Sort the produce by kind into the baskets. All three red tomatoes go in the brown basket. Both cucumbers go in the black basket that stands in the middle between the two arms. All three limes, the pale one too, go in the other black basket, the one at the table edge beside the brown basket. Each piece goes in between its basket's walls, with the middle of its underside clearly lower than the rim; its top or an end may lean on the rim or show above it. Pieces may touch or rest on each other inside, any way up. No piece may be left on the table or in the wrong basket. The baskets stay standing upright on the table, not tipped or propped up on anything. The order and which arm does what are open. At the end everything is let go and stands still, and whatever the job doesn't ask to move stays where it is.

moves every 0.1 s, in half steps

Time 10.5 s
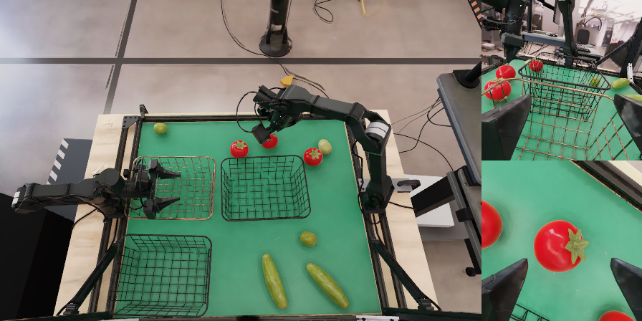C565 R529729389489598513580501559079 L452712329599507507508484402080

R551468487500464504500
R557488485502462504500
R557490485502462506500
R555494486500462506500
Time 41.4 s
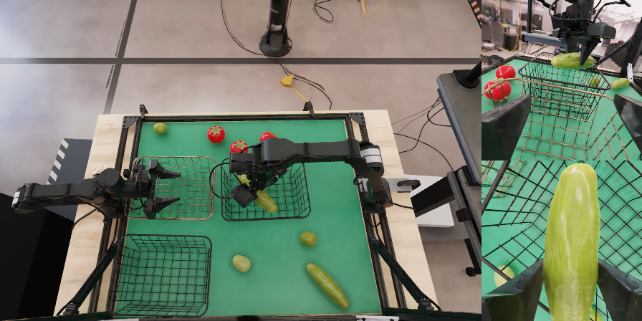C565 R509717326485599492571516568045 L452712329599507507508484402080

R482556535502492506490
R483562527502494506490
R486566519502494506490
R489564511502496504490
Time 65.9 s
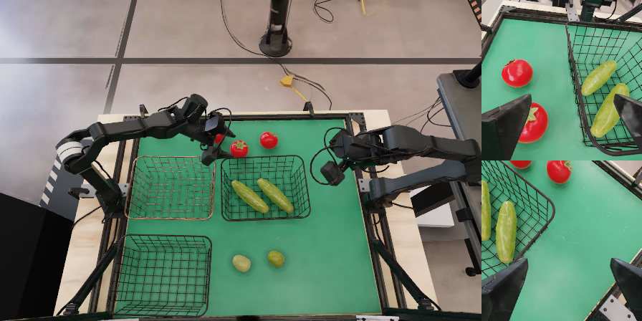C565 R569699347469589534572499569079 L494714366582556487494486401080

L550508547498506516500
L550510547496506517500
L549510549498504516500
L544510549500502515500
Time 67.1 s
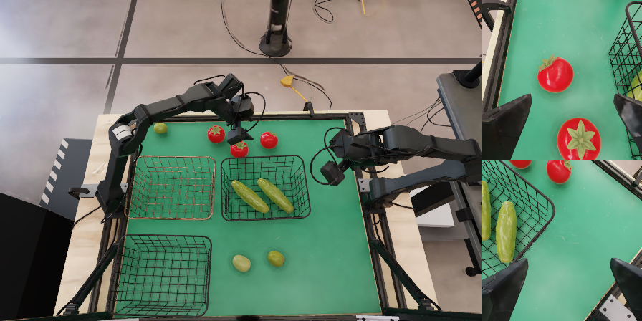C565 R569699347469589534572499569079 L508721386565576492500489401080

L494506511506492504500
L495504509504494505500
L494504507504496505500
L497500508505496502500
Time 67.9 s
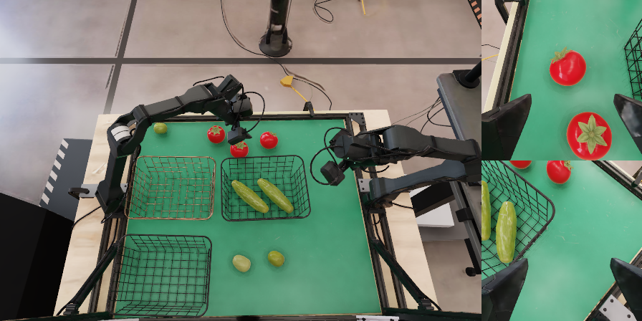C565 R569699347469589534572499569079 L506722389562578499506494400080

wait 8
L518518501
L536538503
L546548501502498499500
L546548501
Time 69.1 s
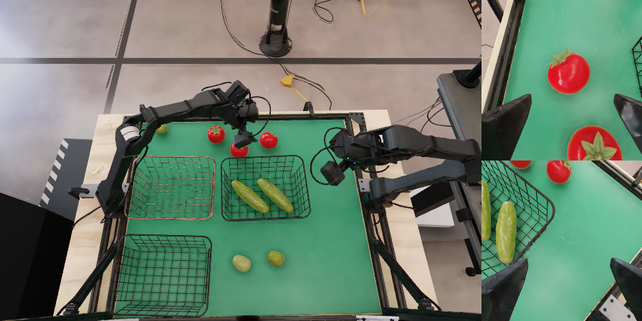C565 R569699347469589534572499569079 L513730389562578500507495400080

L545546503
L546546501
L540542503501500497500
L536538503
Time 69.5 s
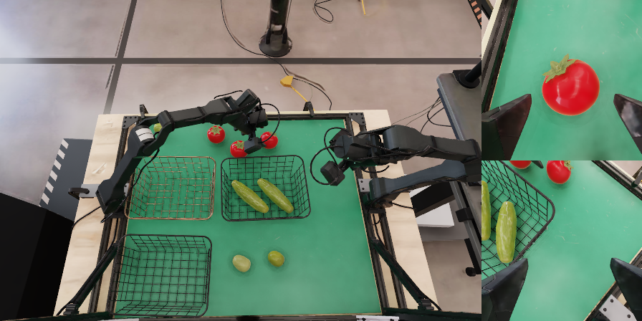C565 R569699347469589534572499569079 L521739389563578501507495400080

L527532502
L523524499
L517518499
L515514500
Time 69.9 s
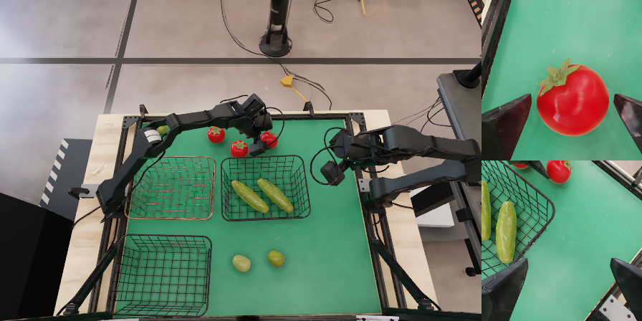C565 R569699347469589534572499569079 L525744389563578501507495400080

L512510502
L509508501
L504504500500500500468
L503502501500500500468
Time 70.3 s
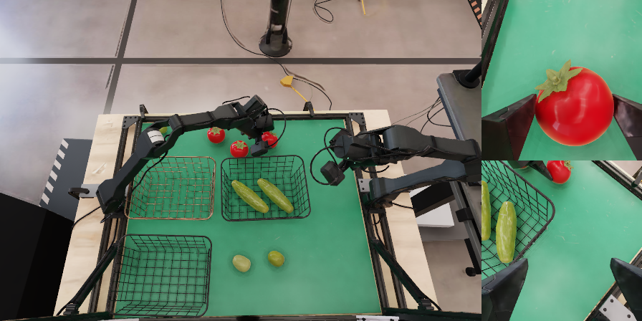C565 R569699347469589534572499569079 L526746389563578501507495400069

L500500500500500500479
L500500500500500500481
L500502500500500500481
L500500500500500500481
L498484501
L498466501
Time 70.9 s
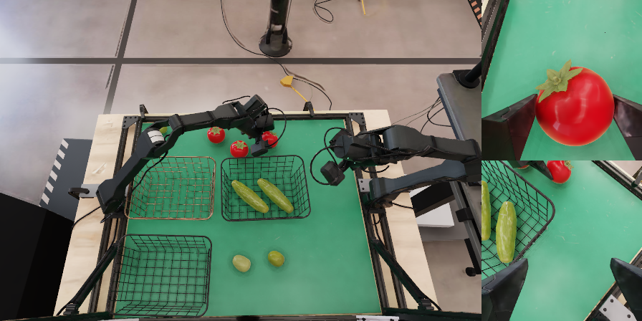C565 R569699347469589534572499569079 L526744389563578501507495400067

L493448499
L487436499497498499490
L474440495496496500490
L464444491494494500490
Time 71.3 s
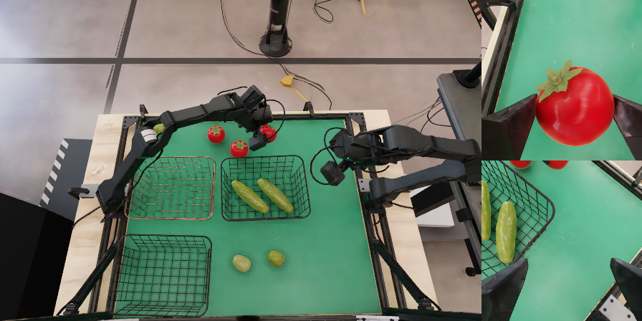C565 R569699347469589534572499569079 L523732389563578500509493401067

L474470494
L492490497
hold
hold
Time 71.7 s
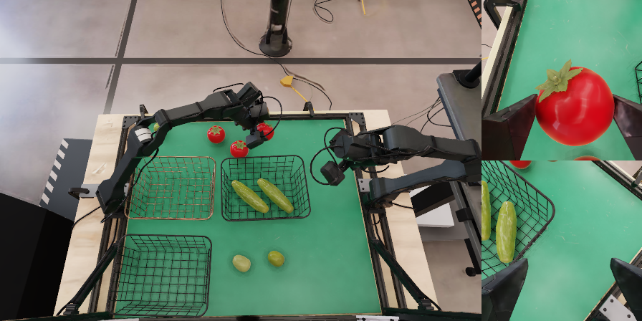C565 R569699347469589534572499569079 L521729389563578500511492401067

hold
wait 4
L477490486498496501490
L455476471496492502490
L444472465494490500490
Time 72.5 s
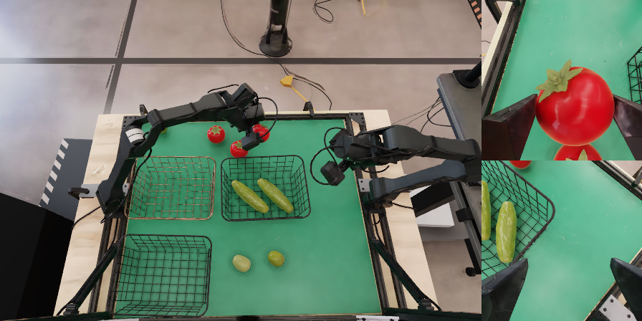C565 R569699347469589534572499569079 L515726385562578501514491401067

L447470466494488500490
L446472464494488500490
L446472464494488500490
L446474464494488500490
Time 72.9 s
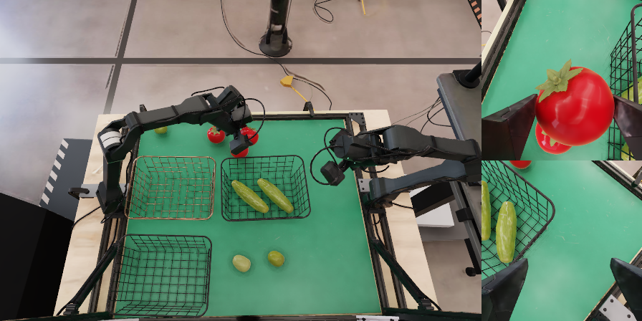C565 R569699347469589534572499569079 L505720378562578503522487403067

L446472464494488500490
L445476462494488500490
L446478459496488500490
L446480459496486500490
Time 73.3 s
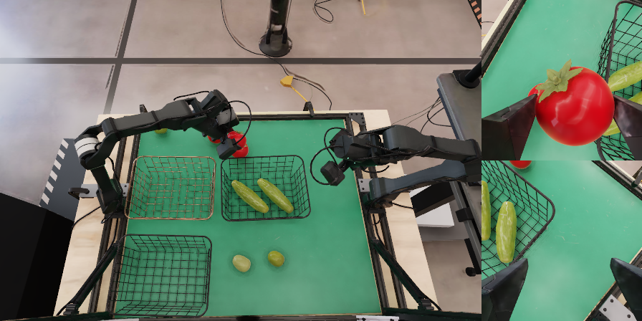C565 R569699347469589534572499569079 L494714371561579506530484406067

L446482458496486500490
L446486458496486500490
L446490458496486500490
L447494455496486500490
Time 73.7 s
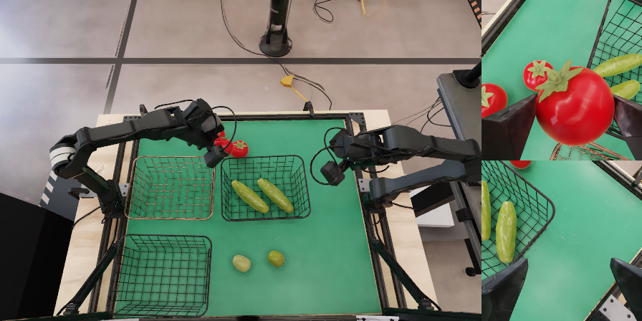C565 R569699347469589534572499569079 L483711362561579510539482410067

L446496453496486502490
L448504452496486502490
L448510452496486500490
L450520453496486500490
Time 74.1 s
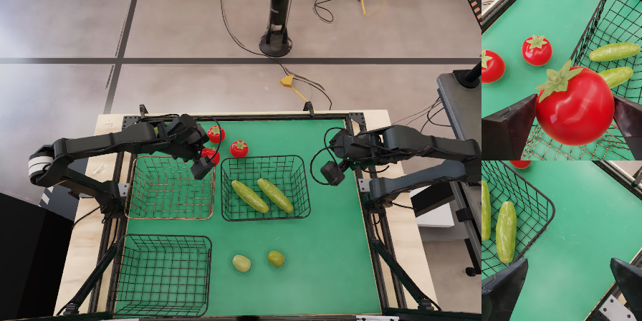C565 R569699347469589534572499569079 L474711354559579514546480414067

L453524455494486500490
L458532457494484500490
L461540458494484500490
L465552463494486500490
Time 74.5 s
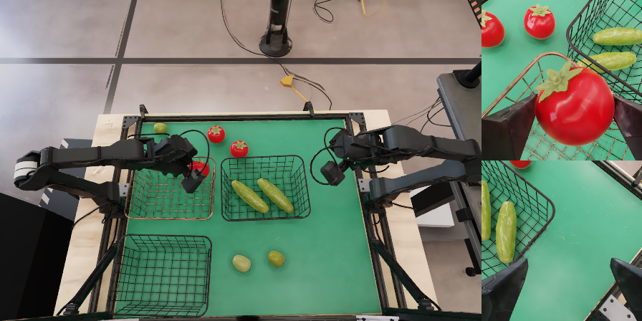C565 R569699347469589534572499569079 L464718344557580518556477420067

L470556469493488499490
L474562478493490499490
L478564483493490499490
L488564486494492500490
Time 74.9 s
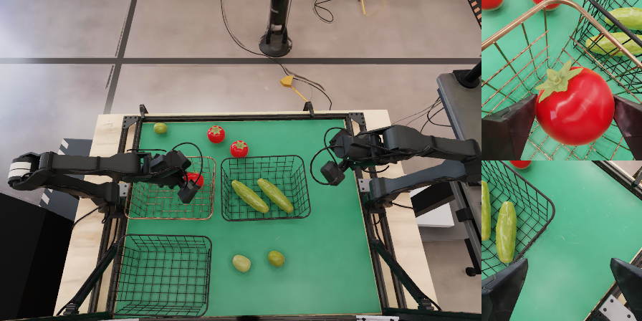C565 R569699347469589534572499569079 L459730339556581518562474426067

L494556490496494500490
L497542493
L500536494
L504530494
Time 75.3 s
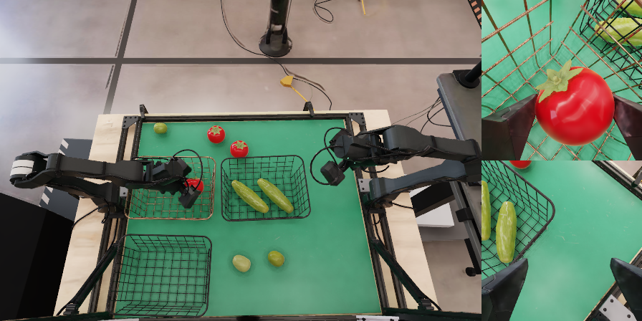C565 R569699347469589534572499569079 L458738338556581519563473427067

L504526494
L503520497
L501516497
L501514497
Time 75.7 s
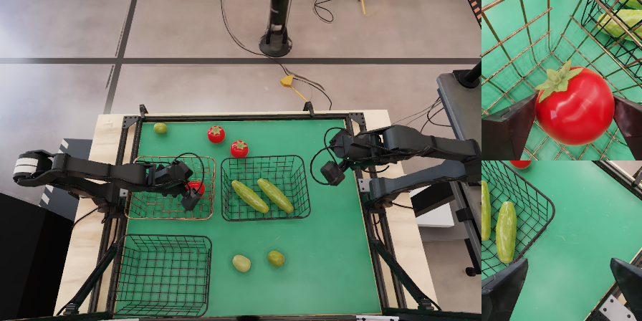C565 R569699347469589534572499569079 L459742337556581519563473427067

L503512497
L503512497
L501510497
L499506498
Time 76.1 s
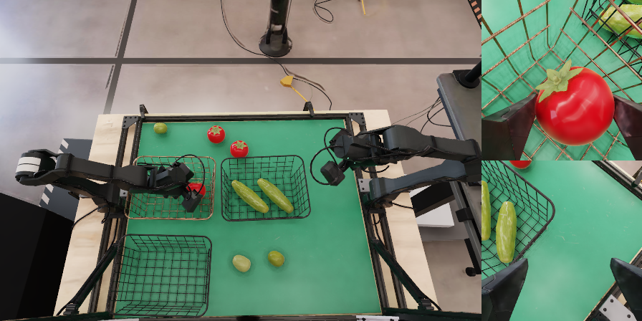C565 R569699347469589534572499569079 L459744336556580519563473427067

L500506500498500501514
L502506499497500499514
L502506499500500500511
hold
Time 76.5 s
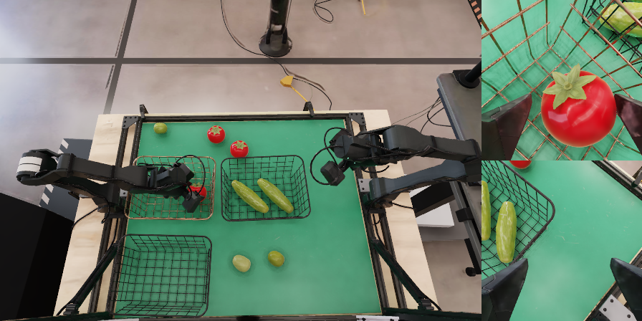C565 R569699347469589534572499569079 L459745336556580518563472427079

hold
hold
hold
L492470506
L486442512
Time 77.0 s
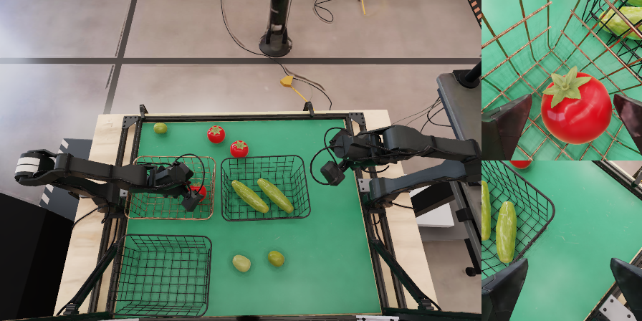C565 R569699347469589534572499569079 L458741337556581519563473428079

L494414516503510501500
L502402516506520504500
L515410515509532505500
L521428515509538507500
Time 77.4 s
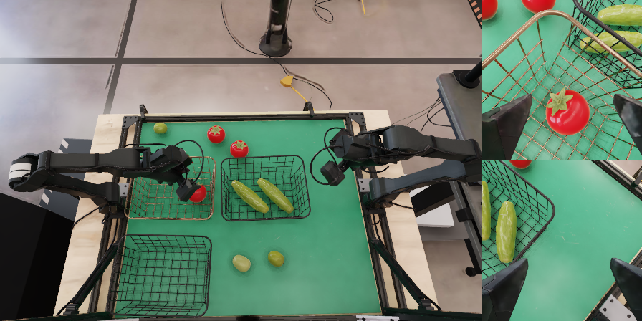C565 R569699347469589534572499569079 L460724341556582513552477418079

L524444521510540509500
L526450526509540507500
L527462534509540507500
L529470540509540507500
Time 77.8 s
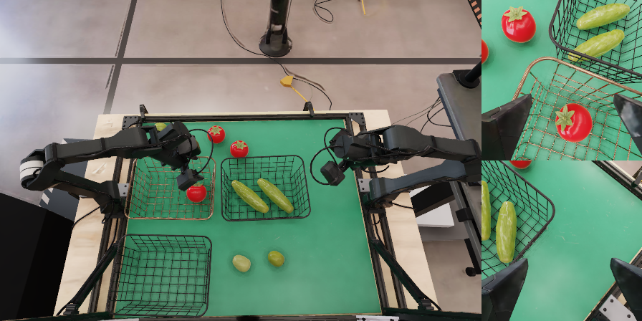C565 R569699347469589534572499569079 L466715346554584501528483405079

L532482545508540508500
L535488548508540508500
L536496550509540507500
L535500553509540505500
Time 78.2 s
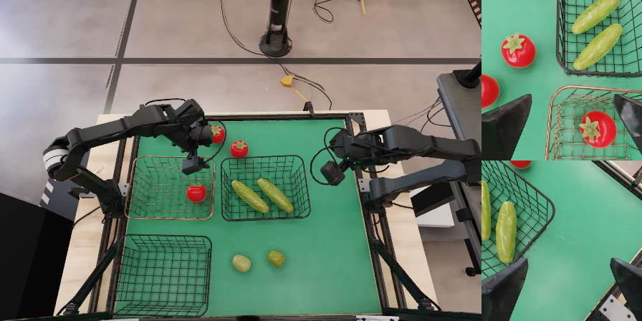C565 R569699347469589534572499569079 L473713356549586491501489401079

L535504553507542506500
L536506555507542506500
L535512553509540505500
L533516553509540505500
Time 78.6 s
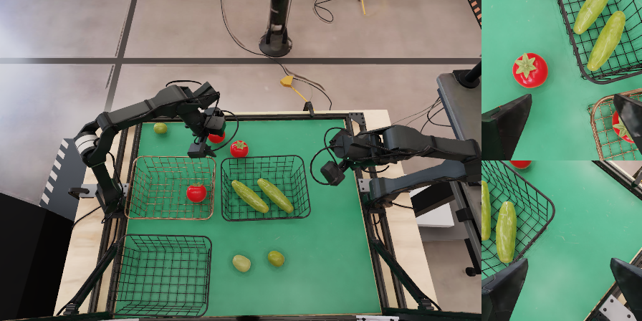C565 R569699347469589534572499569079 L480715367542589481473492404079

L532522552510540504500
L533526547510540504500
L528532542510536504500
L523532534508532503500
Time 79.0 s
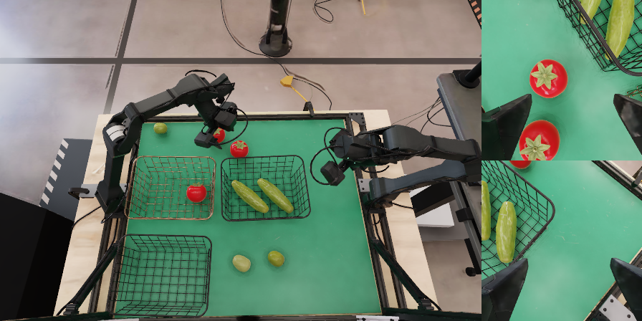C565 R569699347469589534572499569079 L486721376535591476449497414079

L518526527507526501500
L511514515504514500500
L509512511504512500500
L509512511503512501500
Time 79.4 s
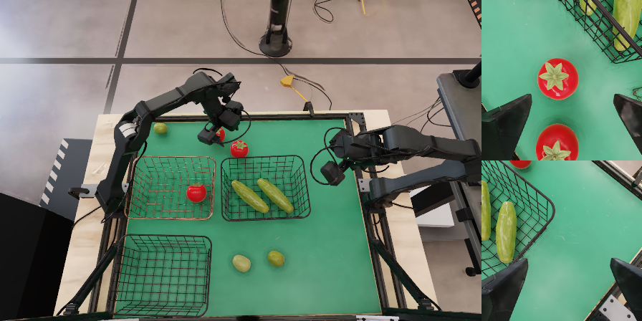C565 R569699347469589534572499569079 L489725379532591474440499420079

L510514513503512503500
L507512512503510501500
L506508510503508501500
L505508507503506501500
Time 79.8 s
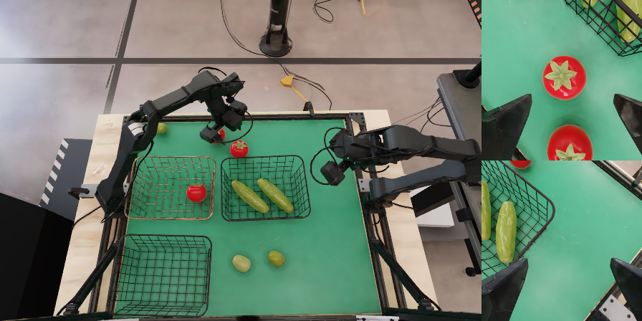C565 R569699347469589534572499569079 L490727381529592474435499424079

L504506505503506501500
L504506505503506501500
L505506507502506499500
L504506505
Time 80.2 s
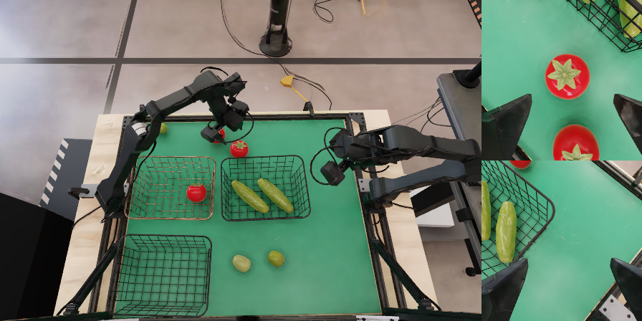C565 R569699347469589534572499569079 L491728383528592474432500427079

L503504501
hold
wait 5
L508524494501502502500
L519548488
